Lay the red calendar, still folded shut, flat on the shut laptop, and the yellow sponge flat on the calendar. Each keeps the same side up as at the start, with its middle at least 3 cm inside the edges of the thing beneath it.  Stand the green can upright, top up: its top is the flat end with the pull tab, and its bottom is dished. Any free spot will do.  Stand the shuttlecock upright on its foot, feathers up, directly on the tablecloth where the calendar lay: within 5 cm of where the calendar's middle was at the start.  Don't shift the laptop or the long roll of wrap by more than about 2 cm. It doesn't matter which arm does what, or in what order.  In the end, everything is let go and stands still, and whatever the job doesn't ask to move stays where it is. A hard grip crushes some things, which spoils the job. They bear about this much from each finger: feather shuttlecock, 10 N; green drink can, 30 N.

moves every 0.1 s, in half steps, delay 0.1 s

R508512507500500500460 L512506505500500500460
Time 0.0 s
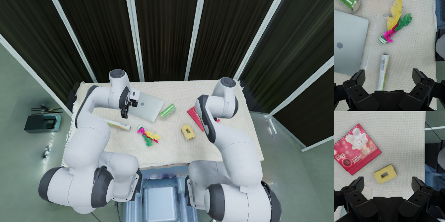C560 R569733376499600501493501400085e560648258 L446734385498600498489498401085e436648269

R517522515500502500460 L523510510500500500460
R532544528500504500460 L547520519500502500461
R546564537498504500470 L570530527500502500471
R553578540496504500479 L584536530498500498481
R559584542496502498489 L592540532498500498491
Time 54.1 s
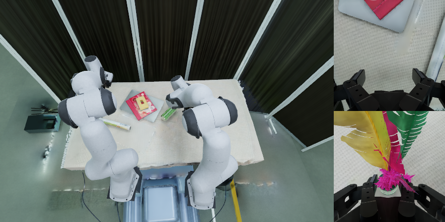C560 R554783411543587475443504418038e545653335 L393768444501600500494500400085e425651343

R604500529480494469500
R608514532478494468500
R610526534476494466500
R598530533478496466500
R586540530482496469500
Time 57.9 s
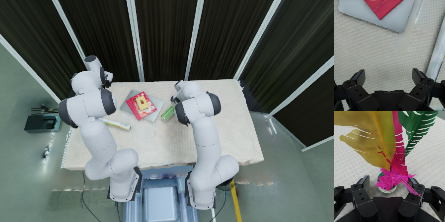C560 R578801417563565458447497415066e540676358 L393768444501600500494500400085e425651343

R496490502
R490486503
R475470512
R460458521
R446442530498498502500
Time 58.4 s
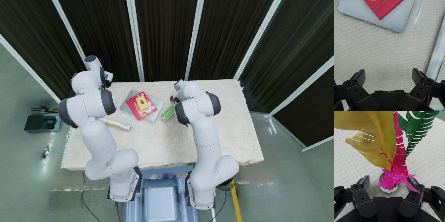C560 R577799418564565458447498415066e539676357 L393768444501600500494500400085e425651343

R433434535
R429434535493496512519
R428440533491494519519
R432458525484492533516
R439474518481490541507
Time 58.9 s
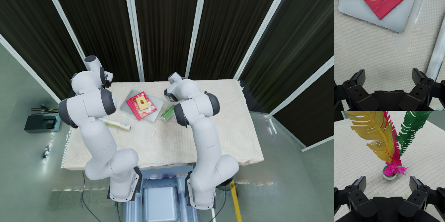C560 R566787426564565460450497413082e538674356 L393768444501600500494500400085e425651343

R445488510477488549500
R451498507476486552500
R452500505476484554500
R452500505478482557500
R447498506478480557500
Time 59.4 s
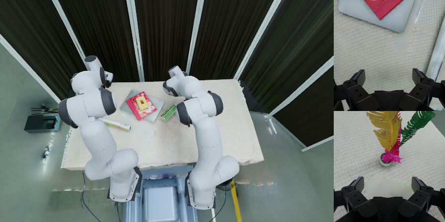C560 R558784429551575457462475411085e541672356 L393768444501600500494500400085e425651343

R445498508480480557500
R445496508482478557500
R445496508484478559500
R445496508484478559500
R445496508486478559500
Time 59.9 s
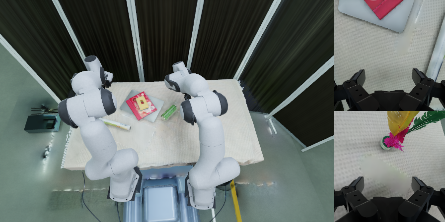C560 R550784431533583455484458411085e546672357 L393768444501600500494500400085e425651343

R447494508488478557500
R447494508490476557500
R445494510492476558500
R445494510492476558500
R445494512494476560500
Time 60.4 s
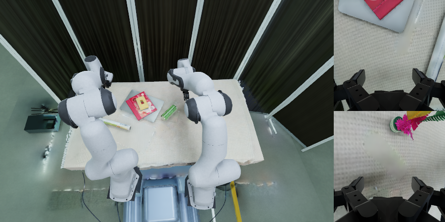C560 R542783433513587453511451413085e552672358 L393768444501600500494500400085e425651343

R445494512496476560500
R447496514498476560500
R447498514498476558500
R447500516500476558500
R445502518500476558500
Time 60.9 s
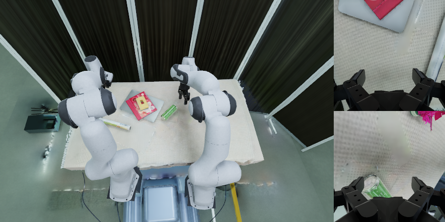C560 R535781434493587452538458418085e557672359 L393768444501600500494500400085e425651343

R447506516502476560500
R449510515504476560500
R455518509506478561500
R462524505508478559500
R472522506507486545500
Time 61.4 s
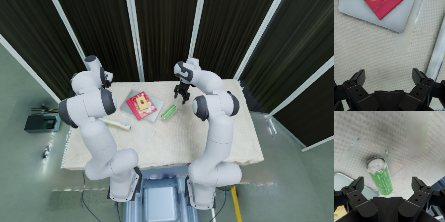C560 R528781435473583450561475425085e561674361 L393768444501600500494500400085e425651343

R476524506507490539500
R476524504508492535500
R474524504510492535500
R476524502508494531500
R478526500508496527500
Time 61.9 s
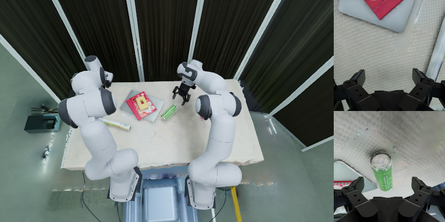C560 R525784434462578449571489430085e565677362 L393768444501600500494500400085e425651343

R480526501506498522500
R480524501507500521500
R482518501505500516500
R484512503505502512500
R486510505505502510500
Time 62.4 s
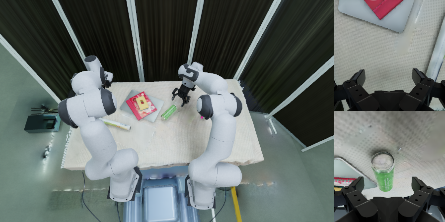C560 R524786433459575449574495433085e567678363 L393768444501600500494500400085e425651343

R487508507505504510500
R488508505503504510500
R490508505503504510500
R492508503503502508500
R494506504502502506500
